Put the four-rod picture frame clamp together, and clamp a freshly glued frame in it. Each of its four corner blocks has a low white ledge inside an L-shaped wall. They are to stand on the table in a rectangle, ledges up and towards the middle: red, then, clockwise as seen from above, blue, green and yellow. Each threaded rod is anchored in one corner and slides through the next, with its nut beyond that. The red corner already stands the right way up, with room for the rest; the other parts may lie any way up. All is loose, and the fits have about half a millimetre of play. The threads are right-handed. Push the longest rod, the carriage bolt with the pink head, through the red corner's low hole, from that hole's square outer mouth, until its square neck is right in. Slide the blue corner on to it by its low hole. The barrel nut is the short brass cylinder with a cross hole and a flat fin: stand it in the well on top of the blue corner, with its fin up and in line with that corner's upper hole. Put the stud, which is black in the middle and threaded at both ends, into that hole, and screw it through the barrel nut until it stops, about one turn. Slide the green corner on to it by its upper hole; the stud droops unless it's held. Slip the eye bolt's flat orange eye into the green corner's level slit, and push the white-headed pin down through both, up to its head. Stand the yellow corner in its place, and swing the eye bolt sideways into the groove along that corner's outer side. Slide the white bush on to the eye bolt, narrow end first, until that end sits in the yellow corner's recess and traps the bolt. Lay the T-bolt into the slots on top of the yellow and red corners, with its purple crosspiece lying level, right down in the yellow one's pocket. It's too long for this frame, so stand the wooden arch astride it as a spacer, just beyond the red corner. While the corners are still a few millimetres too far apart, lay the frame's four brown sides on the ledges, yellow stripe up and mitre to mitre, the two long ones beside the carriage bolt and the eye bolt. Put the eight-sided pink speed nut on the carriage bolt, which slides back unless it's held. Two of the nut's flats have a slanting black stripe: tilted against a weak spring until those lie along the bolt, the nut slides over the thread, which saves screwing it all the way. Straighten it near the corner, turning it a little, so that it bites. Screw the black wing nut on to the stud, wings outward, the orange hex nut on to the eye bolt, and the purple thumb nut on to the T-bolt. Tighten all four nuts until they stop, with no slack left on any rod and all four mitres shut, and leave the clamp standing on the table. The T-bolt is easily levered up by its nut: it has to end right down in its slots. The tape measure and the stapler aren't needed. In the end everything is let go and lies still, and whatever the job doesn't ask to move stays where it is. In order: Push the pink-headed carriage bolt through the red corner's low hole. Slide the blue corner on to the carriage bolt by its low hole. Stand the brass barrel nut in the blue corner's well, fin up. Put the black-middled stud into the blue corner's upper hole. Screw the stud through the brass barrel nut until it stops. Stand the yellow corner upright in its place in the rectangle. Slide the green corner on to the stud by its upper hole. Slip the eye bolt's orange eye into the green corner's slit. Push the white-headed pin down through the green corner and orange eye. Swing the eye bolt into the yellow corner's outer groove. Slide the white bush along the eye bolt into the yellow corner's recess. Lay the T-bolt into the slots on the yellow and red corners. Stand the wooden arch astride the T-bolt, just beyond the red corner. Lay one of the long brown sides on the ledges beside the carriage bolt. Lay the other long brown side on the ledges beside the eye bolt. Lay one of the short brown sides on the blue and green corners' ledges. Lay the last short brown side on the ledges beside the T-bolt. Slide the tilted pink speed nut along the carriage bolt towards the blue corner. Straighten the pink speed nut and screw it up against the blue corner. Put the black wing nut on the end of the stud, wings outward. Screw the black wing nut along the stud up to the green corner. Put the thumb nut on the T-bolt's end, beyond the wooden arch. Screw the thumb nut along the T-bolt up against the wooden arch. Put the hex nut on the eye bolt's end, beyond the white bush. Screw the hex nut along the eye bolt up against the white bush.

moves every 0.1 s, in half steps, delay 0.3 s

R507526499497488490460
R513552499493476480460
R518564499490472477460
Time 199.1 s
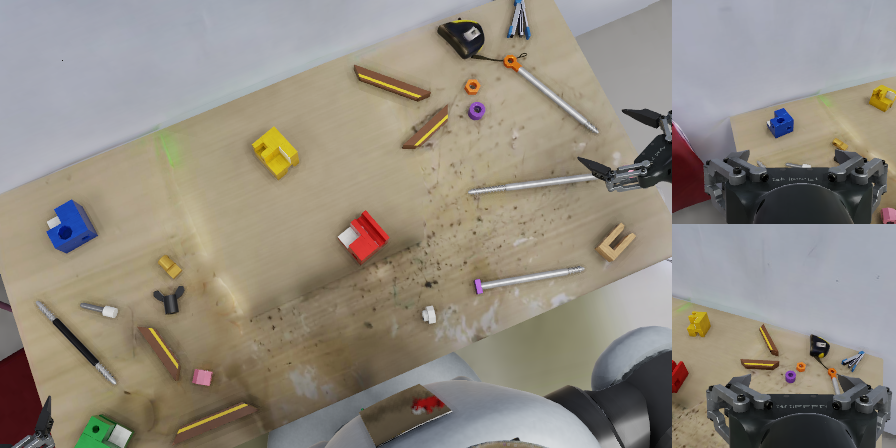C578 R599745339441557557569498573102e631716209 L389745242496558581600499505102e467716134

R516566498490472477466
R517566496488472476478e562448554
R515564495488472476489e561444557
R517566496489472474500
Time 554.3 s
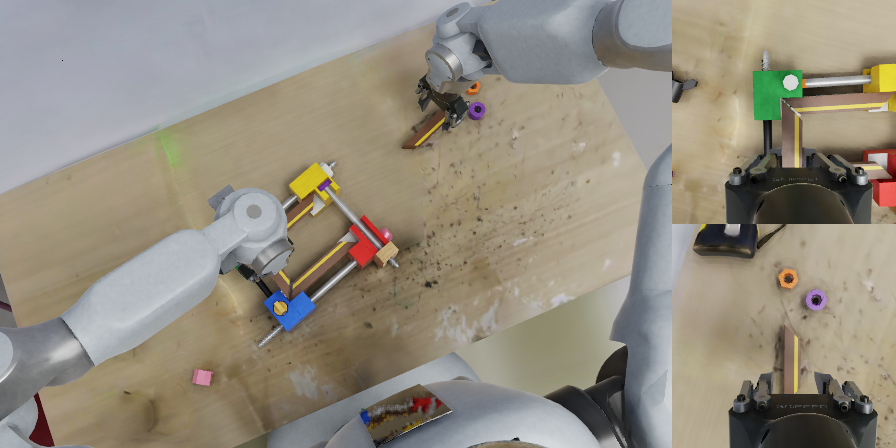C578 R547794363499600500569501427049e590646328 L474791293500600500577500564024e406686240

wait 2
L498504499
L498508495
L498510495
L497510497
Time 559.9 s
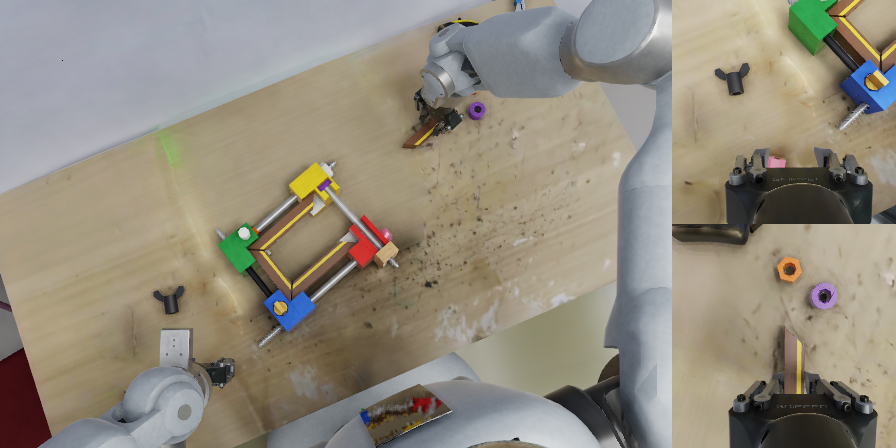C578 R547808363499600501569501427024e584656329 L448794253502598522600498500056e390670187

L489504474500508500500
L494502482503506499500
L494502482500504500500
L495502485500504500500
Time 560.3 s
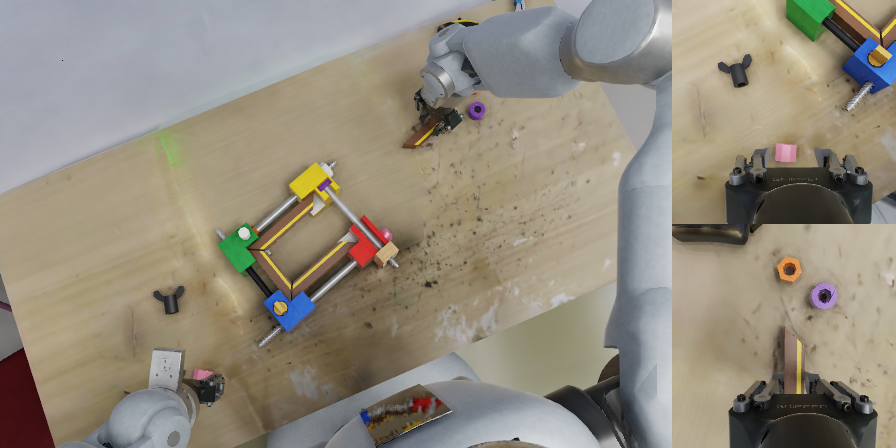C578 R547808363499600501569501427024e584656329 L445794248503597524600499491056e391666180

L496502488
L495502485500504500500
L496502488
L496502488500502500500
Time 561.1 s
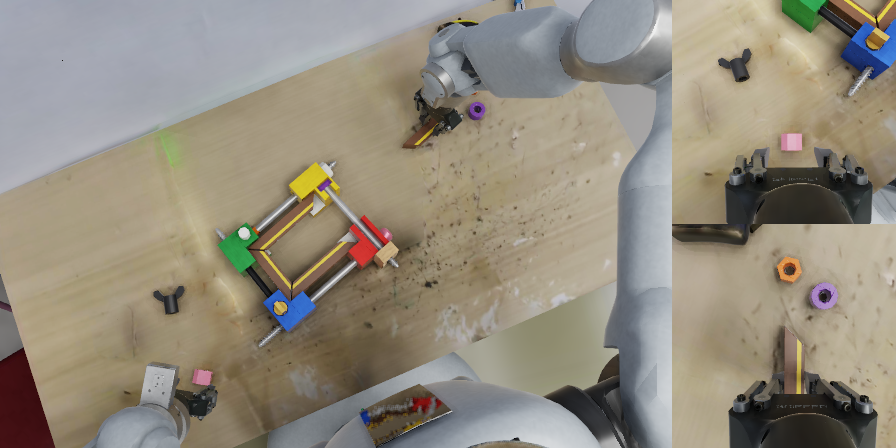C578 R547808363499600501569501427024e584656329 L442795245504597525599500485056e392663175

L503500497
L502500496
L502500496
L502500496
L502500496
L502500496
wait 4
R497470497
R492442493
R481412488502512501490
R477402478500522500490
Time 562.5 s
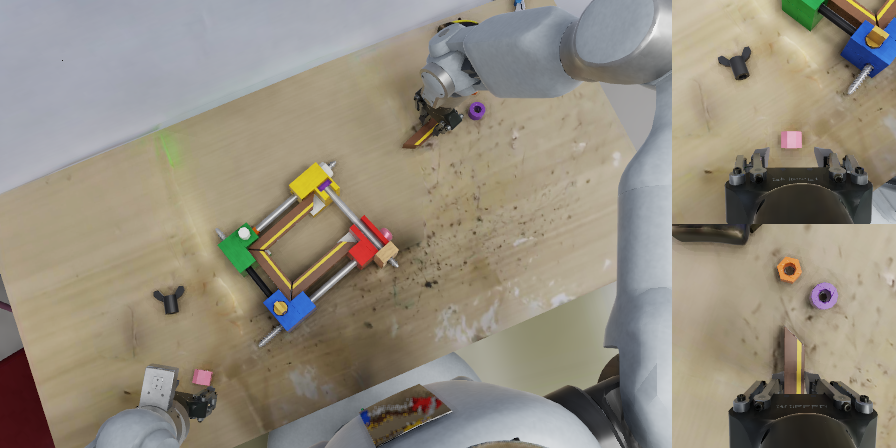C578 R547808363499600501569501427024e584656329 L442795244504597525599500485056e392663174

R464418466499528502490
R459436464501532503490
R459462457499534502490
R458478461499536502490
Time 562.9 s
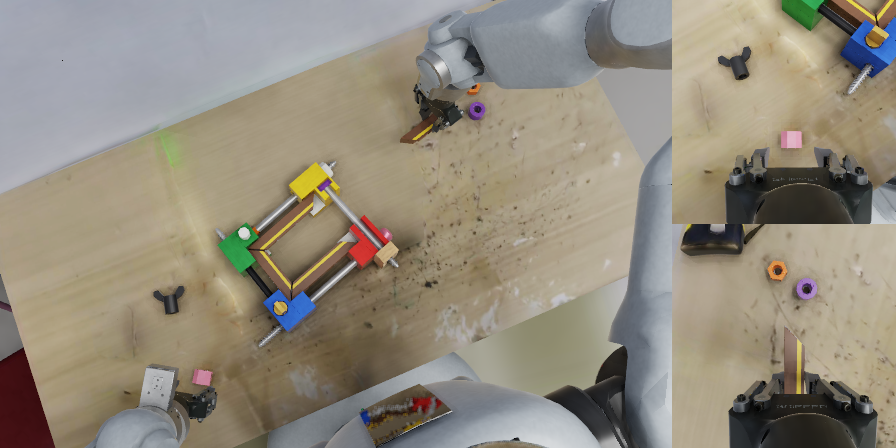C578 R545794359500600501562500422024e588644328 L442795244504597525599500485056e392663174

R457492458500536500490
R457498457500534500490
R457500457499534502490
R458498459499534502490e481506503
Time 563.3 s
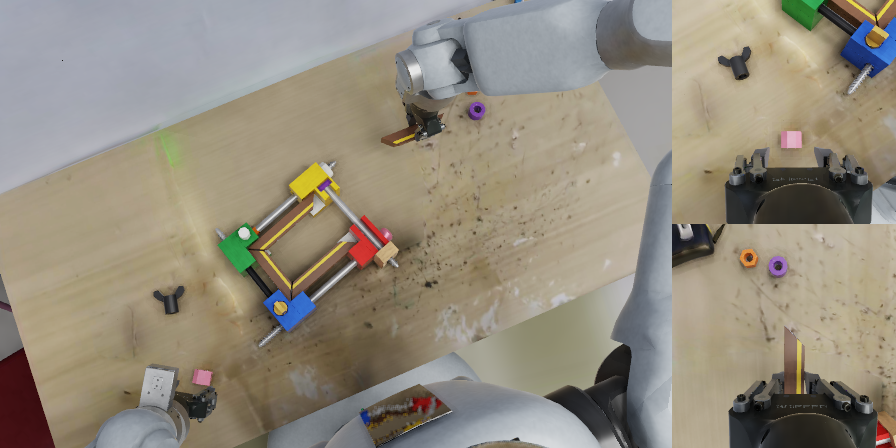C578 R536785351500600502535501406024e590641327 L442795244504597525599500485056e392663174

R461498458497534501490e474500505
R463496463500534500490
R459498462500534500490
R458500455497534501490e468504504
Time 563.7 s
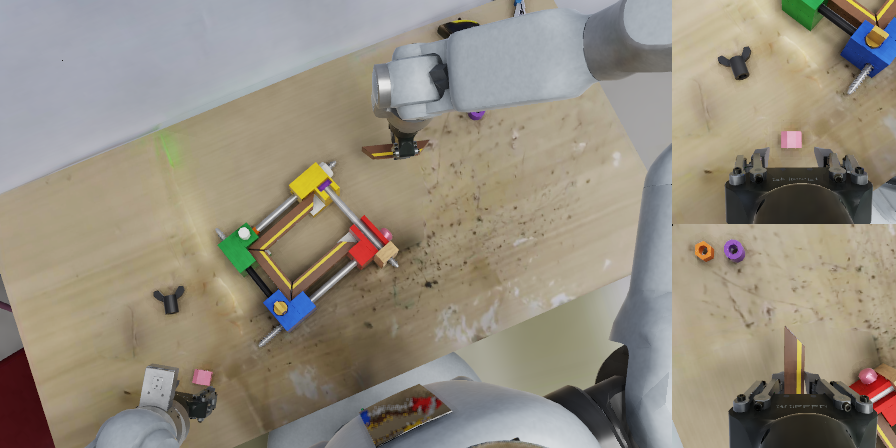C578 R528785343500600501508501400024e589644328 L442795244504597525599500485056e392663174

R457498458500534500490e460496503
R459498462503534499490
R458498461502534501490
R459498457499534502490e450488501
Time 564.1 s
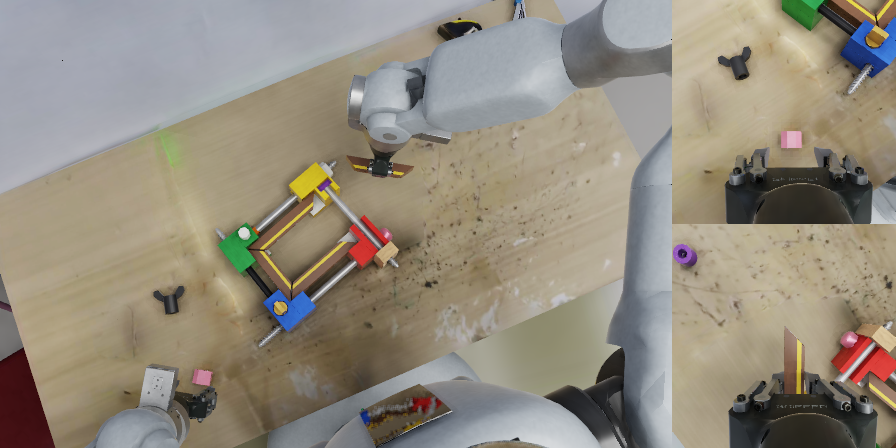C578 R520785335500600501480501402024e584646329 L442795244504597525599500485056e392663174

R458500459499534502490e438480498
R461502469503532499490
R464512468501530498490
R465516469500526500490
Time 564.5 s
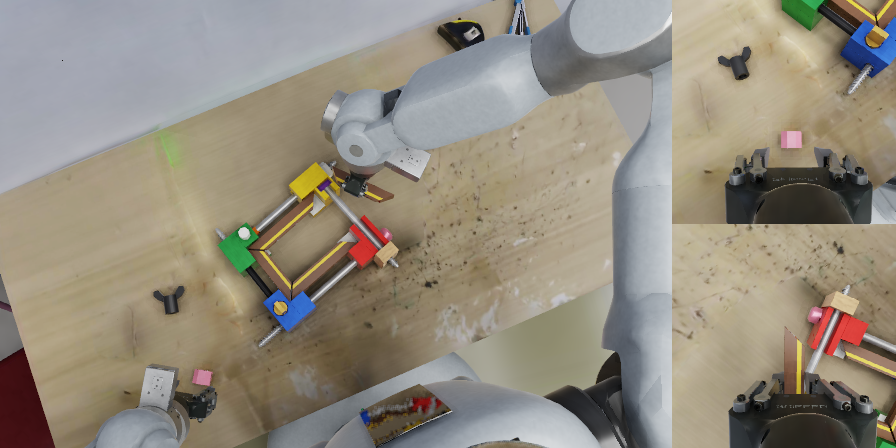C578 R512785326500600501454500411024e576647329 L442795244504597525599500485056e392663174

R472514478499522502490
R485508489499512502490
R487508495502508501490
R486510492502510501490
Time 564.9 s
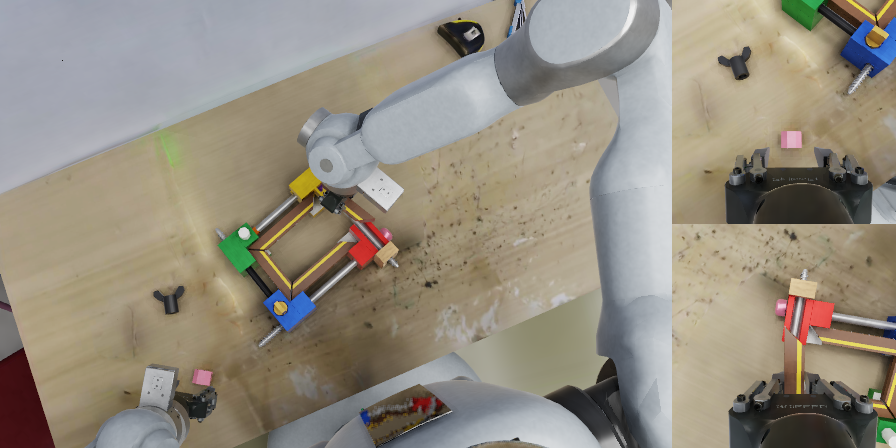C578 R505788319501600501436501424024e568648329 L442795244504597525599500485056e392663174

R486510488500510500490e499528502
R490508494500508500490e506528502
R488506493499508502490
R491506496500506500490
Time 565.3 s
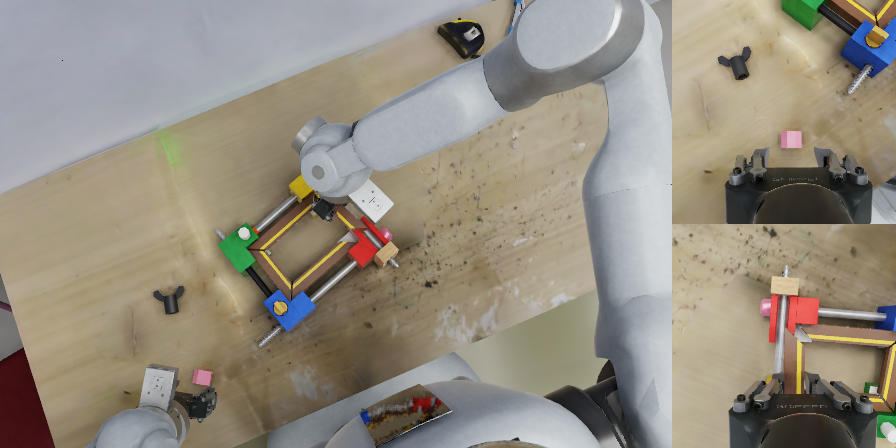C578 R503790317501600501430502429024e566651329 L442795244504597525599500485056e392663174

R491506496500506500490
R491506496e506522500
R493504497500504500490e508524501
R494502498
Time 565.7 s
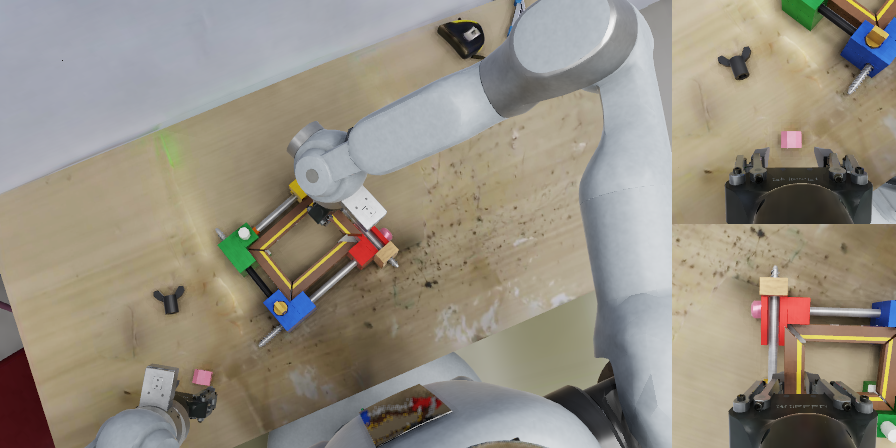C578 R501791316501600501427501432024e566655329 L442795244504597525599500485056e392663174

R495500502
R498498504
hold
hold
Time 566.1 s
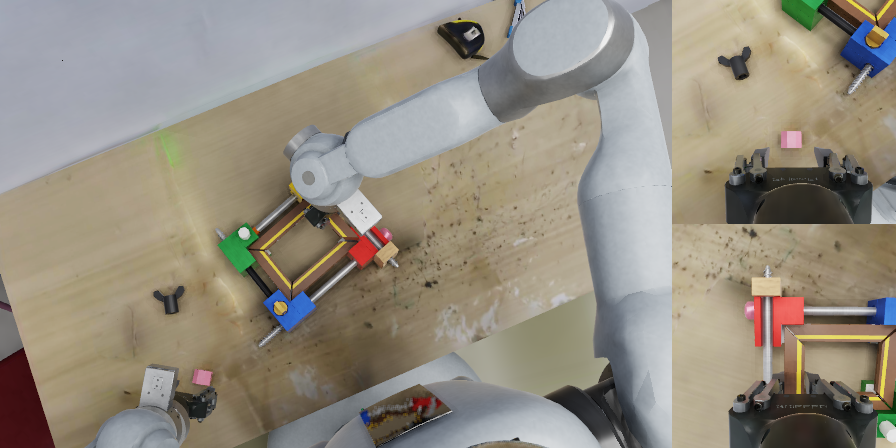C578 R500792315501600501425501434024e566659329 L442795244504597525599500485056e392663174

R499502502
R502506501
R502508501
R501508503
R500508504e513518501
R501508503e515522500
R500508500
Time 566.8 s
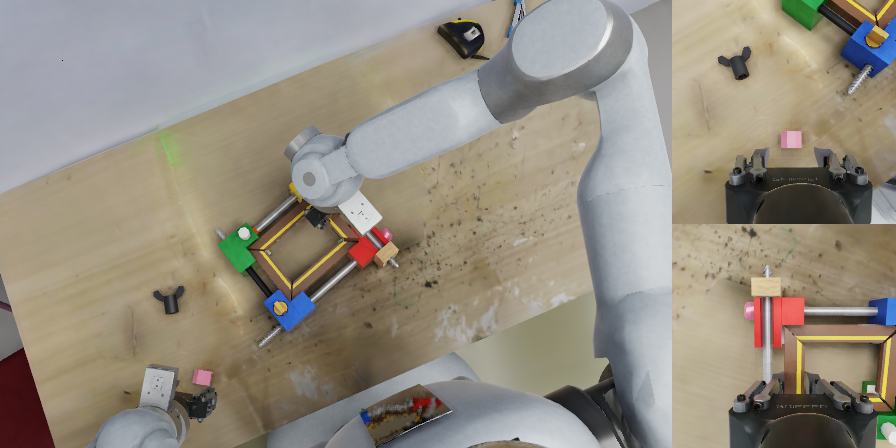C578 R500793315501600501425501434024e567660329 L442795244504597525599500485056e392663174

R499506502
R500504504
R500504504
R502508505
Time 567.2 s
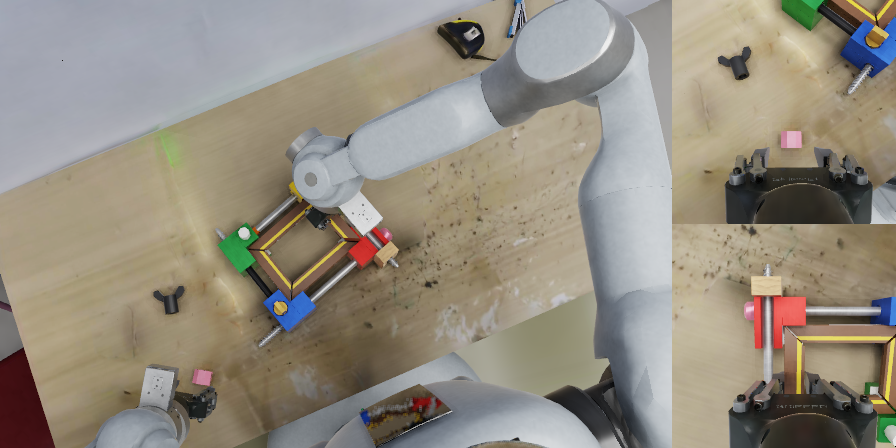C578 R501795315501600501425501434024e568663329 L442795244504597525599500485056e392663174

R503510503e511516500
R502510501e512520498
R500510500
R499514502
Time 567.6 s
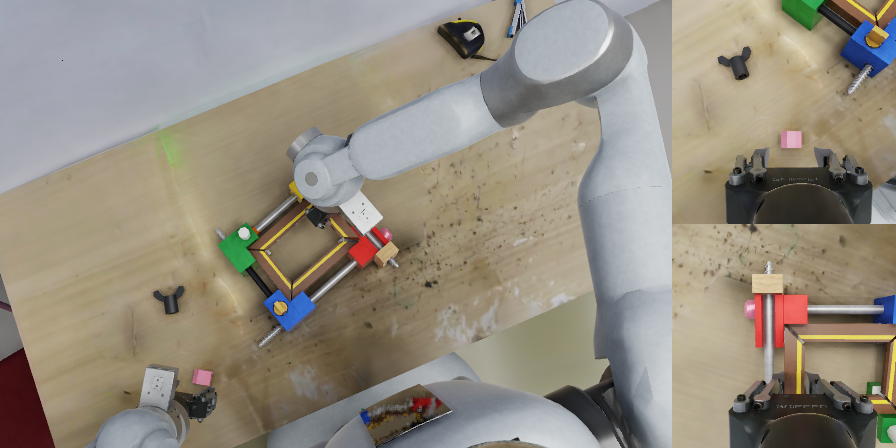C578 R501796315501600501425501434024e568663329 L442795244504597525599500485056e392663174

R498516504
R499516502
R499514502
R500512500e507518499
